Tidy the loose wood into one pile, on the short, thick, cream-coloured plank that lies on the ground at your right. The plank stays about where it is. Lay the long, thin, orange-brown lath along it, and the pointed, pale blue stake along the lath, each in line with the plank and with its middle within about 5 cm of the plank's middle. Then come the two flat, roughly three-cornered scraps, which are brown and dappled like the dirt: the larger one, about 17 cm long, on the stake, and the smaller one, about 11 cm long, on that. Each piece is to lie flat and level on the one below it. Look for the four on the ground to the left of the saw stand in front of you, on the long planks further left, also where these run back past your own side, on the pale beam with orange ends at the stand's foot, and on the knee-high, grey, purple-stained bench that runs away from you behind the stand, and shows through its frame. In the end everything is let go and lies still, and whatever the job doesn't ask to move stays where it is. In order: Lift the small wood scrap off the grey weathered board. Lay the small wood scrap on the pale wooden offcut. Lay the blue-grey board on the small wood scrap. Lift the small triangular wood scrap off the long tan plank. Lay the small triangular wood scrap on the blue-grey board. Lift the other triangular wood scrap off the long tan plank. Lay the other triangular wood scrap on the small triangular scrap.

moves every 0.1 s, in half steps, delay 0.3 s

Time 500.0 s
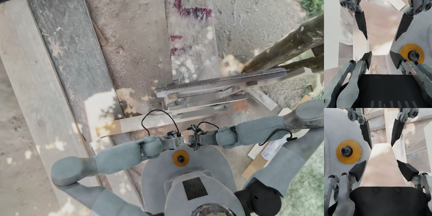C587 R531815226449586494489500599081e636692252 L524814224548587507513500401053e408710198

R510498502 L477490503502498500507
R520500503500502500490 L464480495501496496500
R540504502500508498490 L444482485498486498500e465458438
R555504500501510496490 L433486478498478498500e461456421
R579506498499522494490 L416498467496468499500
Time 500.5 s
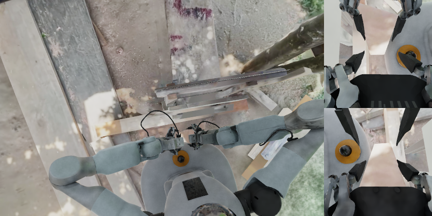C587 R533815227449586495490499599081e640691249 L522811223551586507514499401091e406705194

R600508495500530490490 L407508461494460501500
R618512486498540488490 L405518457494454501500
R624510485498548488490e630552261 L407524459494452501500
R624514481496552487490e611600159 L407530458494452501500e498494356
R622512484494558487490 L404534463494452501500
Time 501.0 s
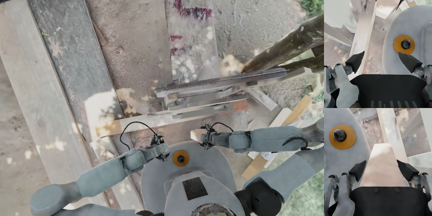C587 R555817228455589507512498599081e656692224 L501810215548586519544495410091e397699166

R627514487494562487490e502512274 L401536471496452501500
R627516487494556489490 L396538476500450502500
R629518487494552489490 L394540476502450500500
R633522490493552491490 L392542477502450500500
R632524496493550493490e481464440 L390544481504450503500
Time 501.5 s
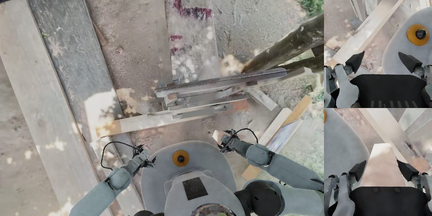C587 R587821225473594521556498583081e670701168 L478818207537586535578492438091e399698131

R635526502495548495490e487464466 L390546481506452503500
R638528509498542498490 L394548478505452505500e505492493
R638530511502542500490 L394548478505452507500e492496515
R639532515506540503490 L405548473503454507500
R637532517509538505490e493502483 L407550474503454507500
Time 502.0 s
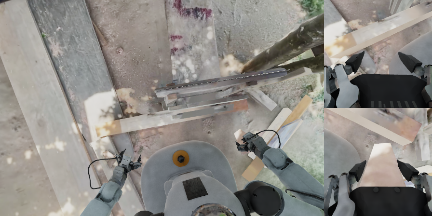C587 R619826226486596526585499552081e664695148 L452827204517582554597494478091e404697117

R640530511512538504490e492506485 L417550473503454507500
R641530501510538502490 L420552466499454508500
R638530495512540502490 L426556456495456507500
R637532493514540502490 L441560450495456503500
R630538485512540500490 L448554460496460501500e504554513
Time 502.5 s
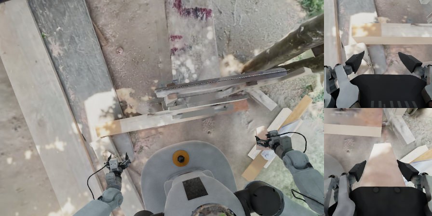C587 R653833230493592538598500519081e661698140 L430837200488579560597498522091e398700135

R622540484510538500490 L453552462496462501500e508548463
R599546485508532499490 L456550467496466501500
R583550486507526497490e483564491 L462548470496470501500
R552550488504518499490e486558498 L473544480498478502500e511540469
R532546491504512501490 L480540483498484502500
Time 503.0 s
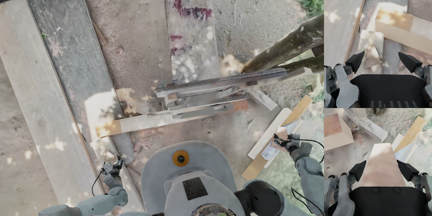C587 R684842229506587549599500486081e657709135 L418851189468581548582499557091e397712149

R515536494 L486532488498492502500
R505530493 L489522494
R501516494 L491512495
R498506498 L493506495
L496502497
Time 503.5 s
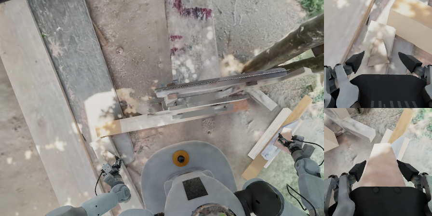C587 R692852228512585551597500477081e655719135 L415860187462582543575500566091e398720145

L496502497
L496502497
L496502497
L496502497
L496502497
L496502497
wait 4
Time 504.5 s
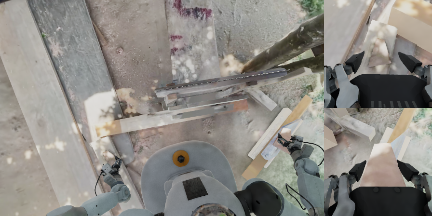C587 R692852228511586551597501477081e655721136 L414860186462582543575500566091e399721145

R500510500 L498512500
R500520500498500500490 L498522502
R498526500 L495530505
R500526500 L493536505
R502522498 L493530505e510524485
R502516498 L493524503e509520479
R500510500 L493516503
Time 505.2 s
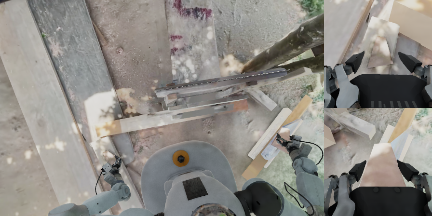C587 R691857228511586550597500477081e655723137 L413866187462582543575500566091e400725145

R500508500 L497512504
R500504500 L498506502500500500460
L500502500500500500460
L500500502500500500460
L502500502500500500460
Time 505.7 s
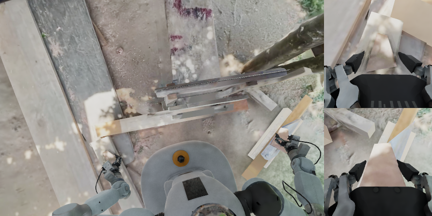C587 R692860228511586550597500477081e655725138 L412870187461582543575501566084e401729144

L500500502500500500460
L502500502500500498460e502500490
L502500502500500498460
L502500500
hold
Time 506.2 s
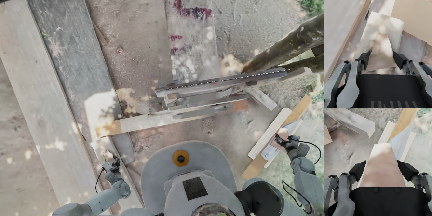C587 R692860228511586550597500477081e655725138 L412870188461582542575501567061e401729144

hold
hold
R500500502500500500514 L502488498
R500498502500500500513 L502478498
R500496500498500500511 L504462501502504500490
R502496498498502500505 L507450507502508500490
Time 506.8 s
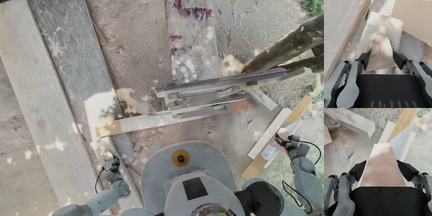C587 R692860228511586550597500477081e655725138 L412870188462582543575500566061e401727142

R500482498 L519436507503518496490e489440466
R499470496500500500500 L532424513505528495490e490424462
R486452496504494501500 L543422509503536494490
R474440496504490503500 L552424514503542492490
R442436497510478503500 L552430516503544492490
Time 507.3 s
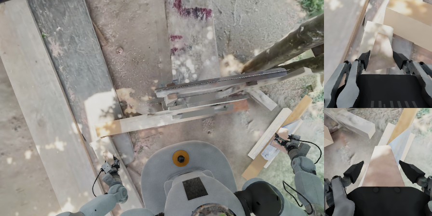C587 R691856229512586550597500477092e655722137 L416856188470582549584498555061e399715137

R415436499516470504500 L550434518501544492490
R388454491515464506500 L552438520501546494490
R376464493517458507500 L548438528503546496490
R368478490517456507500e487488480 L552438530503544496490
R371486486515458506500e488498484 L552438532502544498490
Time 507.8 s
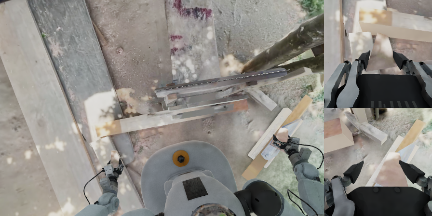C587 R674841229497580560600504499092e653712131 L430839191499583556599491515061e399695130

R370486488511458508500 L555436535502544500490
R370484488509458505500 L557436537502546502490
R369482486510458503500 L562436542503546505490
R367482484508458503500 L566438546505544505490
R369476486506456501500 L576444548508546503490
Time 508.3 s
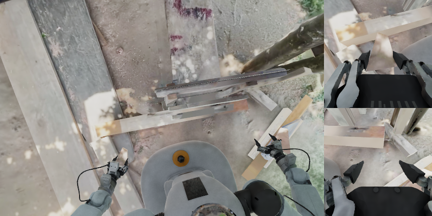C587 R641836228468570564592506540092e652709128 L445824196523584550596490472061e401683126

R370470488506456501500e508494511 L578452548511546506490
R370464492504456501500e512496516 L584464547512544504490
R371460494504456499500 L593470542510546500490
R370450500504454499500 L595480543511546496490
R373450499502454500500 L595488541511546496490
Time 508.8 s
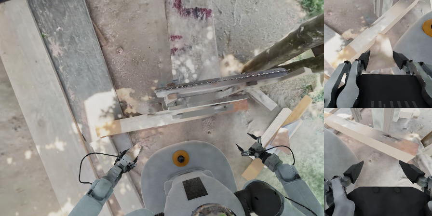C587 R608830224445567550569503573092e656707133 L464813206538583541576497435061e401684126

R376444505502452500500 L597496539511544494490
R377440510502452498500 L601500540509544493490
R377438512502452498500 L603506538505542493490
R377438510500454498500 L607506541505540493490
R381442508500458498500e528528636 L598506535505532495490
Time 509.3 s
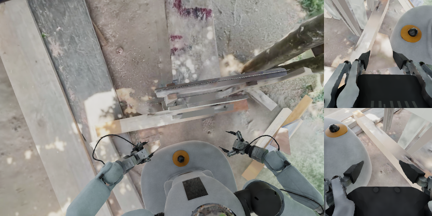C587 R576818225431568524533500594092e664707150 L490812214557578525541499409061e398705136

R386446505500460498500e520518659 L590506532503524496490
R401460499500468498500 L577506526500518498490
R415472497501474496500 L567502524502514500490
R437488490499484494500 L550502518502508502490
R444492494501488494500e476594511 L540500514e513516547
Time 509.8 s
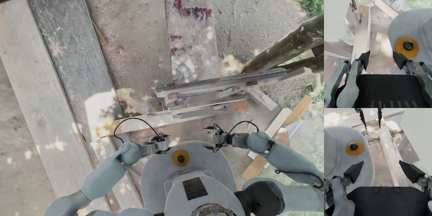C587 R547804227428569499498500600092e670714179 L515813221565575509515500401061e401728155

R452492495 L526500512e507506535
R466496497 L519500511
R486500496 L511500506
R497500495 L503498505
L499498504
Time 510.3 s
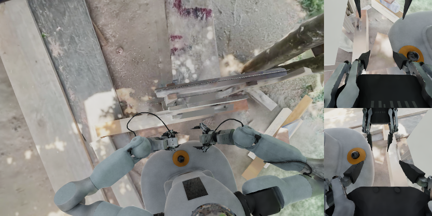C587 R535803226431572493489500599092e667725192 L524814224565576507511500401061e404735165

L499498504
L499498504
L499498504
hold
hold
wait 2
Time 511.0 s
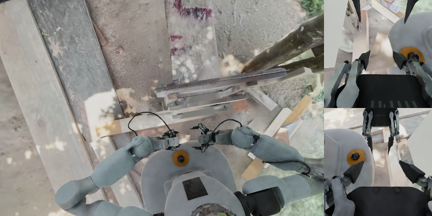C587 R535803225431572493489500599092e665729192 L525814224565576508511500401061e405736166

hold
R488506498501500496500
R478514497501500492500
R470520495501500492500
R472530496501500492500
R480532497
R492530501
R499524504
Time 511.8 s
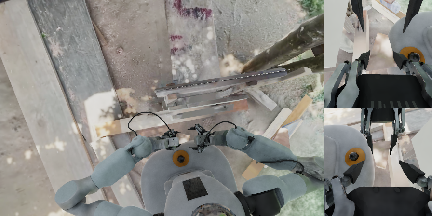C587 R531808224436577493490500599092e662736192 L525814224565576508511500401061e405736166

R499518506
R499510504500500500460e498500510
R499504504502500500460e500496510
R499500506502500498460
R499500504500500500460
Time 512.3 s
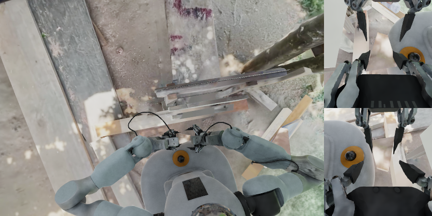C587 R530813224436577492489501599085e659741193 L525814224565576508511500401061e405736166

R497498504500498500460
R496498497500498502460
R496498497500500502460
R497498495500500500460
R499498496
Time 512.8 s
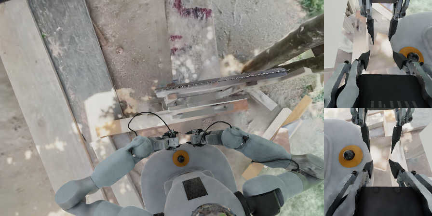C587 R530814225437577493489500599042e659741194 L525814224565576507511500401061e405736166

R497498495
R496498497
R497498495
R497498495
R497498495
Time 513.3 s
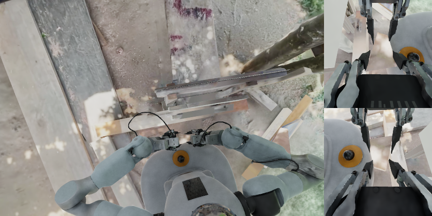C587 R530814225437578494490500599042e659741194 L525814224565576507511500401061e405736166

R497500495
R497500495
R497498495
R497498495
R497498495
R497500495
R497500493
R499498496
R499498496
R499498496
R499498496
R499498496
R497498495
R497498495
R499500496 L500500500500502502532
R499500496 L500498500500502502532
R499500496 L500496500500500500528
L501496494498500500512
R511500508 L492488489498502498500
R521500511 L482480483499502494500
R540494516500504498490 L463474480499502492500e473448464
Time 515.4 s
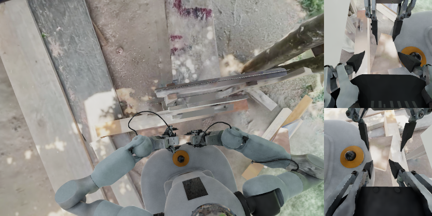C587 R530813224437577492489501599042e660739194 L524813225564577508512501401091e404734166

R554490518499508496490e533426507 L449470474499502492500e471438453
R576478520495516491490e543384513 L430474471499500492500
R594466518492520489490 L422476466497502491500
R611456515490526486490 L422486468
R620452510488530484490 L429492473499500496500
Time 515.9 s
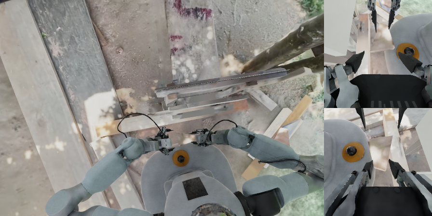C587 R540810226438578494496505600042e663718199 L513806222569572509511502401091e400724157

R641448501483536479490e379168605 L447494478
R661444508485544479490e376232517 L457500477
R651450507490544484490 L475500480
R633452492491544491490 L480502483
R630458485497546491490 L492500487
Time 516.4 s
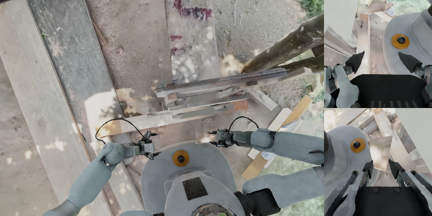C587 R569797228444583500525517595042e653659216 L496804218571570509511502401091e397712144

R631466480499548492490 L500502490
R628476469505552495490 L503500490
R630486469511552494490 L506500489
R625500462511552492490e528504437 L506500489
R623508462515552492490e544516426 L506500489
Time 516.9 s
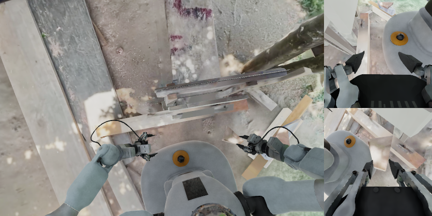C587 R601786223452585521563517576042e638633205 L493804217571570509512502401091e397710142

R612518467517552493490 L506500489
R613530465516552490490 L506500489
R606540468515550492490e565558429 L505498491
R604550469513550492490e561562394 L503500494
R604562480513552492490
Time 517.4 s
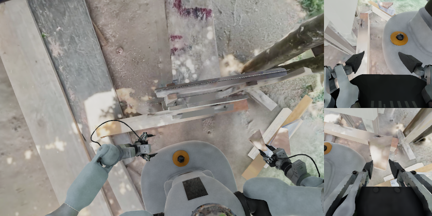C587 R631789215476582551592503539042e646638191 L493804216571570509511501401091e397710142

R599570485513552494490
R596580492510550498490e547594418
R597586499510550498490e539600427
R592592504510548498490
R588598505510546500490
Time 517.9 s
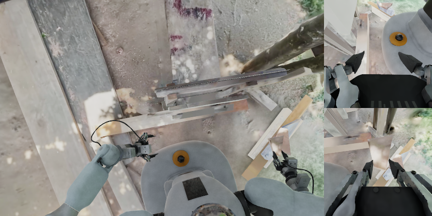C587 R658805209508577563600496492042e661658173 L494804216571570508511501401091e397710142

R577600512508540501490e521612457
R571598513508538501490e508610445
R559588513508530501490
R547580511506524499490
R533564509504516499490e480580434
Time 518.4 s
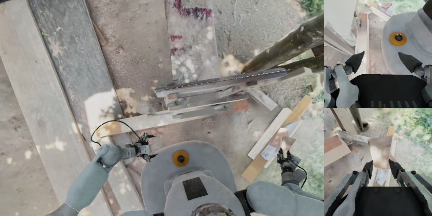C587 R679830210534573560588498452042e667684160 L494804216571570508511501401091e397710142

R519552507502510500490e471566423
R518536503502506498490
R511524508
R506514501e484520469
R504504501e486510472
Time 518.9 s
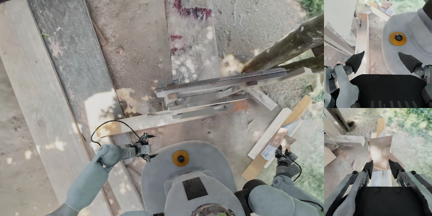C587 R686845211541571557581500441042e664702147 L494804216571570508511501401091e397710142

R507498505
R505498509
R503498505
R503498505
R503498505
